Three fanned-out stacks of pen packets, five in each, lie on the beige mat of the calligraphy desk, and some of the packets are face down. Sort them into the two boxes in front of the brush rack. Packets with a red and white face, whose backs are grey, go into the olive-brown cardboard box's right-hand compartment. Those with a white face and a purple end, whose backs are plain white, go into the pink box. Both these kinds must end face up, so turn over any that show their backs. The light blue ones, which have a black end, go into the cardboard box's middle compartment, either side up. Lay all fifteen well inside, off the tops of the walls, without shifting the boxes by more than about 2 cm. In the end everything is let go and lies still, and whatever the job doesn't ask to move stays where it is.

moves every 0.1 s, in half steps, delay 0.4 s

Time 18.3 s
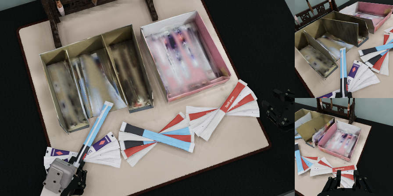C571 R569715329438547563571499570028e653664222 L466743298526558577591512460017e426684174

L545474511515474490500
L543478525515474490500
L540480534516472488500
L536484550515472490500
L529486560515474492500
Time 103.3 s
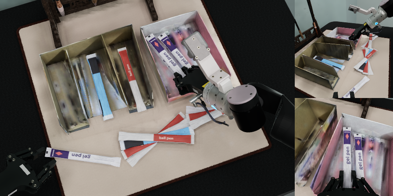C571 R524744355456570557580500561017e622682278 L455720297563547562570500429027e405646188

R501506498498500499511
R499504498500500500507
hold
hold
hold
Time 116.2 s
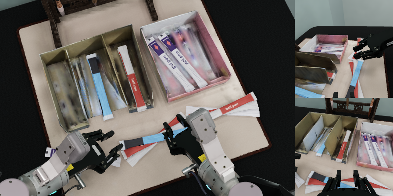C571 R519726319452549573583501555028e629693252 L491729308569548554559507419027e408659210

R536496512501486498500 L546510515
R537498517503488497500 L544512514501506502500
R539500517502480501500 L555516520503508503500
R553502525502478499500 L569516521501508502500
R538504519501486498500 L544512514
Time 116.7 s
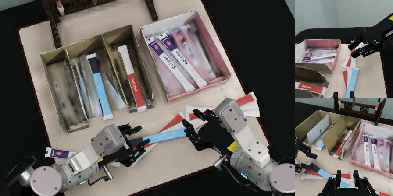C571 R530724322439548563573501569028e644675255 L506732312572548551554508416027e414666221

R542504522501484498500 L544510513502506501500
R549502524500476500500 L553516519503506503500
R555502534503480497500 L555514518501506502500
R557500535502478499500 L542512512499506502500
R562500536502472501500 L534512512
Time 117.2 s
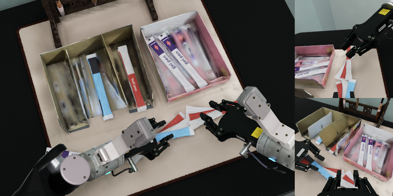C571 R537724325428547550558503581028e650661256 L518735316573549547549511413027e421671230

R554500536505482497500 L524508509502502501500e521514512
R553498534505482497500 L511504505
R558496529502474501500
R556496537502480501500
R546494530502484501500
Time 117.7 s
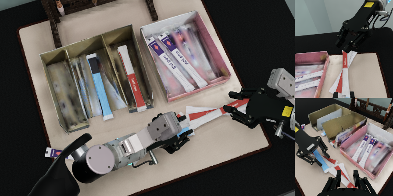C571 R551725332419547534539501592028e652655257 L530738319575549545545513411027e428674236

R538492519502486501500
R534492518502488499500
R527494514502490499500
R519494514502494501500
R514494508502496501500
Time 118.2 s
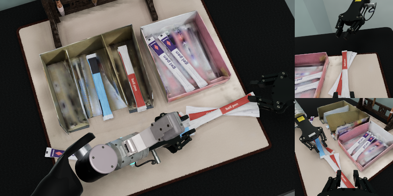C571 R563724336414547518521501598028e650657259 L530738320575549545545513412027e429675237

R513494506502496501500
R513494504500494500500
R513494504
R513494506502496501500
R512496503502494501500
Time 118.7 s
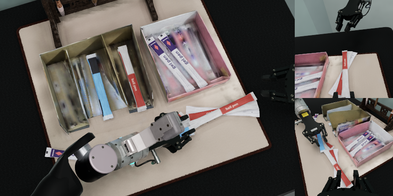C571 R569723339413547512514500599028e649660261 L530738320575549545545513412027e429675237

R507498504
hold
hold
hold
hold
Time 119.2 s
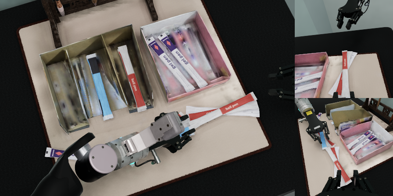C571 R572722339412547508510500600028e648660262 L530738320575549545545513412027e429675237

L502506501
L506510502
L511516505
L513520506
L512520503
L508516500
L508514500
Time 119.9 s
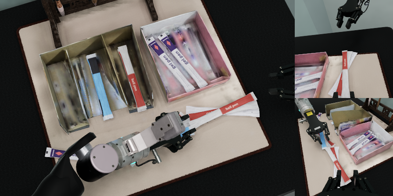C571 R572722339412547508509500600028e648661262 L531739321575549545545513412027e430676237

L506516502
L506516502
L504514499
L502512499
L501508498498502501495
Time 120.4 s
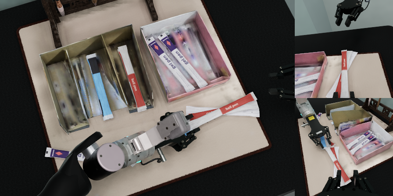C571 R572722339412547508509500600028e648661262 L533743322575549545545513412027e433677239

L501506498498502501495
L500504500499500502492
L498502499500500500492
L498500499500500500492
L498502499500500500492
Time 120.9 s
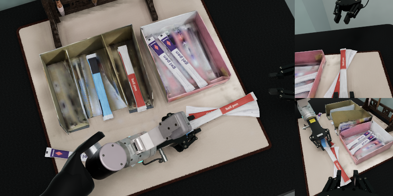C571 R572722339412547508509500600028e648661262 L534745322575549544544512411024e434678239

L498502499500500500492
L498502499500500500495
L494478500504492495495
L491456502507486491506
L488448499508478486500
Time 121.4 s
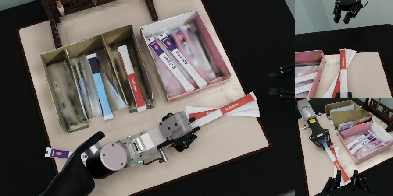C571 R572722339412547508509500600028e648661262 L534745322575549544544512411017e434678239

L482450499509470484500
L478462496508468488500
L478468496507468490500
L476476497507468490500
L475482499505466489500
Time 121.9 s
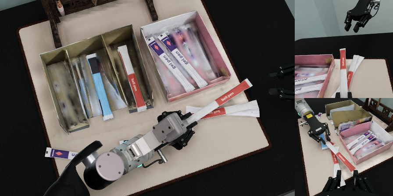C571 R572722339412547508509500600028e648661262 L530736323570540559560513421017e430679233

L475484499505466491500
L475486499505466491500
L475490501505466491500
L477490502503466490500
L477490502502466492500
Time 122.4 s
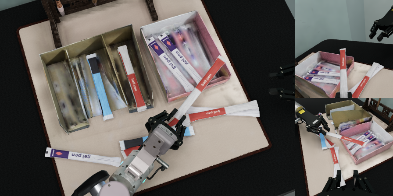C571 R572722339412547508509500600028e648661262 L522730324550531581582513445017e429685224

L476490504502466492500e536538477
L476494504500466492500e541538480
L474496503500464492500
L476498506500466494500
L477500506498470493500
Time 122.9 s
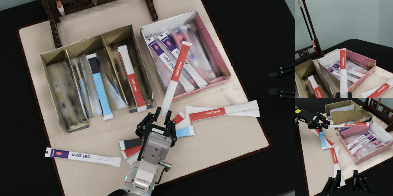C571 R572722339412547508509500600028e648661262 L513728326522526594596510475017e435692219

L484500506498478493500
L488500505499484496500
L486500504499484496500
L486498504499484496500
L490498506499486496500
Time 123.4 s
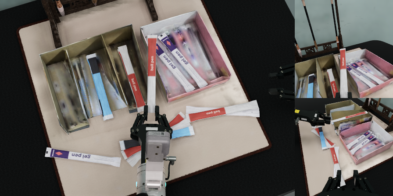C571 R572722339412547508509500600028e648661262 L506728327496526596600504503017e444698217

L490500506499486496500e531518486
L488500505497486495500e536520483
L492504500497492495500
hold
hold
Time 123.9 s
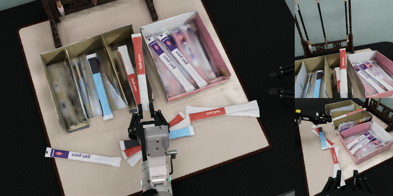C571 R572722339412547508509500600028e648661262 L503727329484527595599502516017e449701217

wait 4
L500502500498498499500
L500504500
L500530508487494496500
L496550515477488493500
L495542517479488494500e551514504
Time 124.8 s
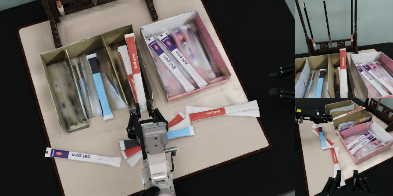C571 R572722339412547508509500600028e648661262 L502728329481528594598500519017e453703215

L496530515485492496500e544512498
L495532509488494497500
L496526507492496498500
L498520508492496498500
L500514508494496498500
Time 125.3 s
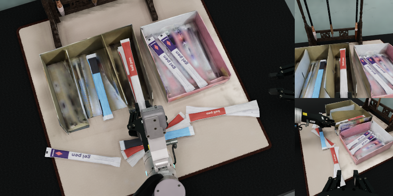C571 R572722339412547508509500600028e648661262 L501736331477541588597500526017e459704217

L498510508
L498512506498498499500
L498508506
L500504506498500499500
L499504504
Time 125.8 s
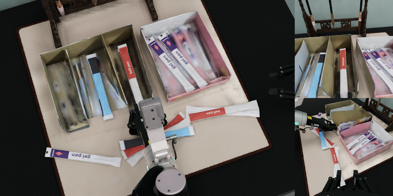C571 R572722339412547508509500600028e648661262 L500742333474548584596500529017e464705218

L499502504498500499514e511502497
L499500502498500499511e511502497
L501502498498498499507
L502502501
hold
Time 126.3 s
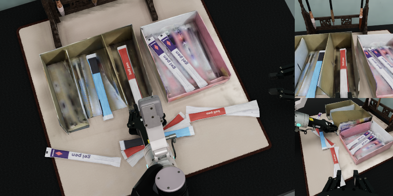C571 R572722339412547508509500600028e648661262 L500744334474549583596500529019e464705219

hold
hold
hold
hold
hold
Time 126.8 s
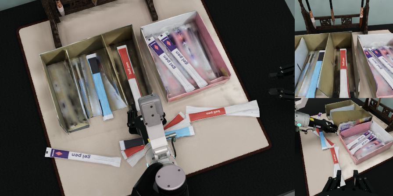C571 R572722339412547508509500600028e647662263 L500744334474550583595500530028e464705217

R501516498499492496500 L504482480508504502500
R501530496496484493500 L509464459515506504500
R499538498496482493500 L511462441517508505500
R500540500496482493500 L505464437517510505500
R500542500496480493500 L500464435517512505500
R497524503499490496500 L501482459510508503500e486504448
R497518503499492496500e483498524 L489486459506506500500e481500443
R503528497498486493500e476496535 L473480447509508498500
R501534498496484493500 L465474440512510501500
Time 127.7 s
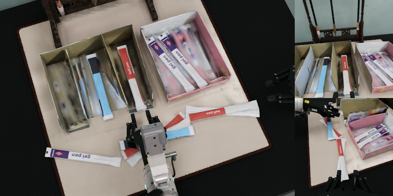C571 R573730338416553493494503600028e642668268 L500734323477536591597500525028e458706208

R500520500497490495500 L482488462506506502500
R504514501500494494500 L476494466500508500500
R502514499499492496500 L459486459502510501500
R501516496497490495500 L443484451501510502500e431454441
R504512499499494496500 L469490469500506500500e463472461
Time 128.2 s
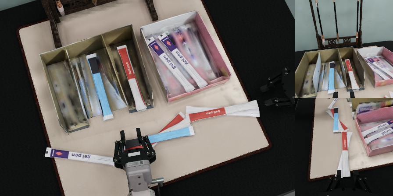C571 R572737337419557483483505598028e635668276 L495728312482527595598500518028e447703195

R504504501 L464490473498506499500
L450486469494510498500
L436482463494510500500
L463486477498506501500
L462488479493506502500
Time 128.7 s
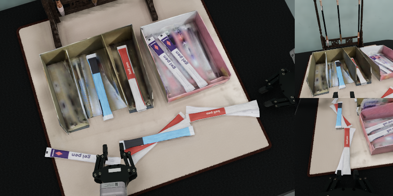C571 R573740337422559478477506597028e632664282 L486725303491526596600499510028e433693185

Re500486506 L452482472490510499500
Re500484508 L438476470489512501500
R504504499 L462484481493508502500
L467482484493506502500
L470484481490508499500
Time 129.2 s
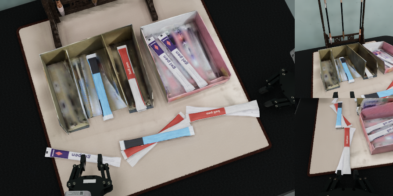C571 R573740337422558478477507597028e632664282 L474722297497532595600499503028e422681179

L466480486493508502500
L474482489493506502500
L479484492495504503500
Re498486508 L485486494496504501500
Re498484508 L487490494496504501500
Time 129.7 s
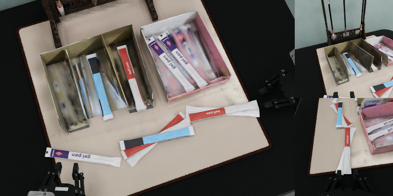C571 R573740337422559478477507597028e631662283 L463718291504541591600499495028e411660176

L488488497
L489488495498504501500
L491490495
L490490497498502501500
L497494497
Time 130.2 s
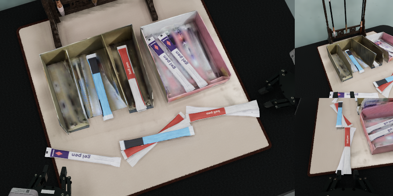C571 R573740337422559478477506597028e631661284 L458716290506545589600500493028e408649175

L500494500
L502496499
L502498499
L504498499
L504498499
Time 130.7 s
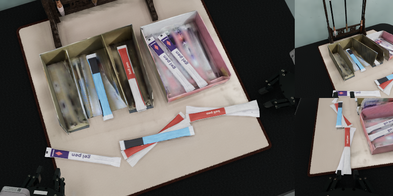C571 R573740337422559478477507597028e631661284 L456715289508547588600500491028e407644175

hold
hold
hold
R498504499
R494508498
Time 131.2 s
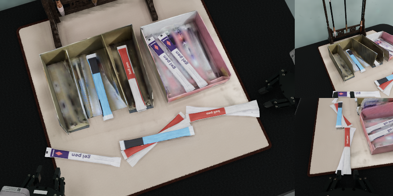C571 R573740337422559478477506597028e631661284 L457714289508547588600500491028e407644175

R489518495
R486522492498502499500
R486522492
R490516493
R491516493
R495516495
R495518495e493496509
R495516496e493494509
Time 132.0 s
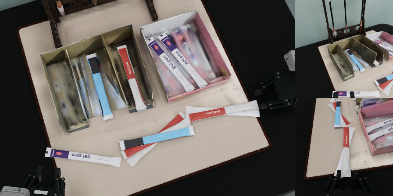C571 R570743336422559479479506597028e630662285 L457714289508547588600500491028e407644175

R499512498
R498506499501502498495
R498504499500502500495
R501502498500500500492
R501502498500500500492
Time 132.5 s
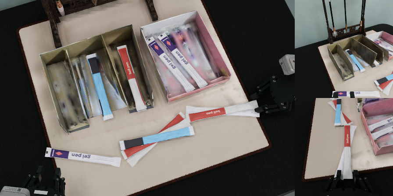C571 R569747335422559478478507597028e629662286 L457714289508547588600500491028e407644175

R501502498500498500492
R501502498498498499492
R500502500498500499492
R498502499500500500495
R498502499500500500506
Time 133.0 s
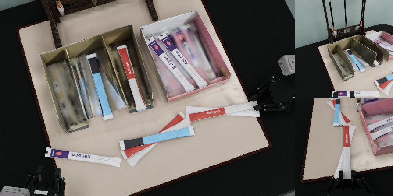C571 R569747336422559480479506598018e629662286 L457714289508547588600500491028e407644175

hold
hold
R501490498501510502500
R498478499503518505500
R497464497502528509500
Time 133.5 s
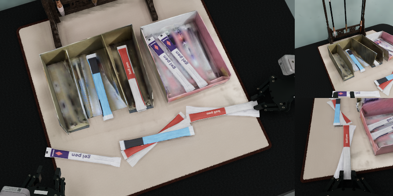C571 R569747336422559479479507598017e631661284 L457714289508547588600500491028e407644175

R488456499503534511500
R479454494505536512500
R471456492506536510500
R462460489506534510500
R455460489505534512500
R444464486506536510500
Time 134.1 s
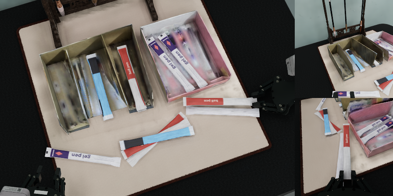C571 R566741336416554500502503600017e640656277 L457714289508547588600500491028e407644175

R437468486504536509500
R431474480504532509500
R430480482504532507500
R449488483501520504500
R445492482501516504500
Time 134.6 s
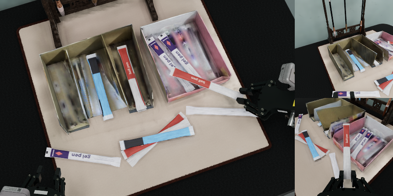C571 R553731336418545536539498592017e648650268 L457714289508547588600500491028e407644175

R438492493503526503500
R434492483501520504500
R435494482500520506500
R432496489501526504500
R428496484499520504500
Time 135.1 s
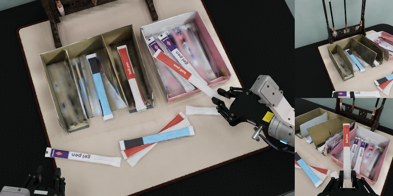C571 R539727334429541557562497579017e645654270 L457714289508547588600500491028e407644175

R427496486501520504500e440568527
R428500490501524504500e427580523
R429504488499524504500
R440504491499520504500
R450504492499516504500
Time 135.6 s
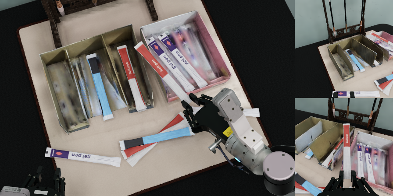C571 R523727332442538572577497564017e633667279 L457714289508547588600500491028e407644175

R462504495499514502500
R468502497499510502500
R475502499500508500500
R481502501500508500500e475530485
R483502501499506502500e481530480
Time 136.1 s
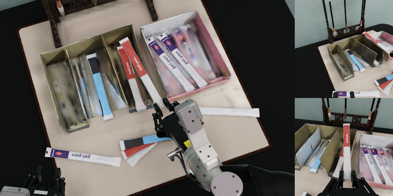C571 R510728330455537581587499549017e617681282 L457714289508547588600500491028e407644175

R487504501499506502500
R489502501500506500500
R485502500500506500500
R489500501e486524482
R496500501e497518482
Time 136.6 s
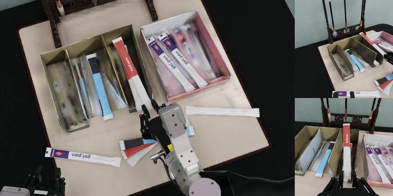C571 R505729330460536584590500543017e609688280 L457714289508547588600500491028e407644175

R502504501
hold
hold
hold
hold
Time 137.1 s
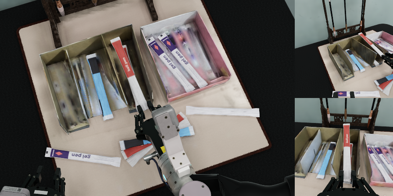C571 R503729329462536585591500541017e606692278 L457714289508547588600500491028e407644175

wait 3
R497524510488508497500
R496544515477512492500e469526483
R494536515481510493500e471528477
R497534510485508496500
R497530510489506495500
R497524510493504496500
R495518509494504498500
R498514508494504498500e488516482
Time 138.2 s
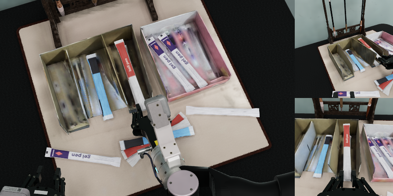C571 R502737332470550582594501534017e601695275 L457714289508547588600500491028e407644175

R498512506e491518479
R499518502496502499500
R500514500
R500508500
R500508500498500499500
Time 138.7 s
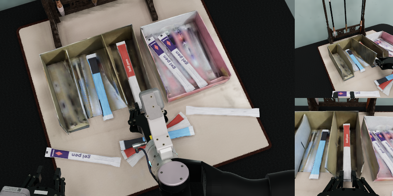C571 R501741334473554580595500531017e598697274 L457714289508547588600500491028e407644175

R500506500498500499514e494512484
R500504500498500499511e495514480
R502506499498502499507
hold
hold
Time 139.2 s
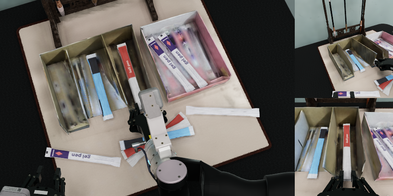C571 R501743335474555579595500531019e597699272 L457714289508547588600500491028e407644175

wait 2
R503492490499492498500
R504484480499482498500
R505476474499472498500
R507474469497466495500
R505472468497466495500e556474508
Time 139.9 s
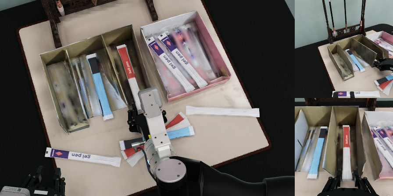C571 R501744334474556578595500532028e598700270 L457714289508547588600500491028e407644175

R500474469499466498500e550474508
R496478470497466497500
R494480471497466495500
R484484468499466496500
R482492468497466495500
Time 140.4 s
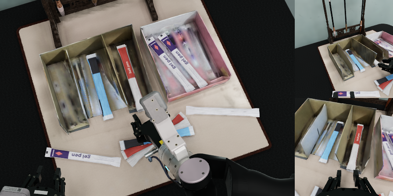C571 R501738325454560565581499559028e610694273 L457714289508547588600500491028e407644175

R474500468497466495500
R470504473497466495500
R465512469498466493500
R464514471498468493500
R462516466497468495500
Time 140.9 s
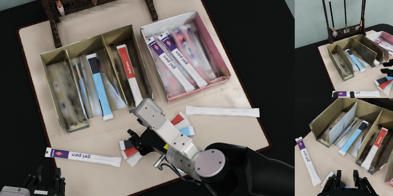C571 R496735317438564546558498581028e616687278 L457714289508547588600500491028e407644175

R466514474499472496500
R475512478497480495500
R480508482497484497500
R484506483499484498500
R487506486501488498500
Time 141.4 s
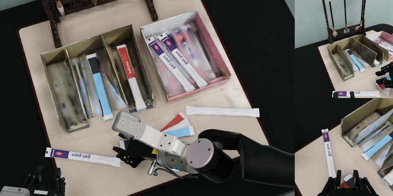C571 R487738309431567526534499594028e613683283 L457714289508547588600500491028e407644175

R489506488501490498500
R491504487499490498500
R493502490499492498500
R493504490501492498500
R491504487499490498500
